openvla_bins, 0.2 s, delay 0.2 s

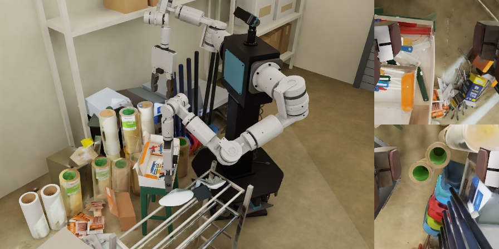R -153 -191 2119, -9 84 53, -79 -39 48, 101. L -90 294 1806, 0 79 62, -6 61 -79, 101. Camera 1756, 0 -83 -56

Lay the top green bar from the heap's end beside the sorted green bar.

128 128 128 128 128 128 254 131 128 128 129 130 127 252
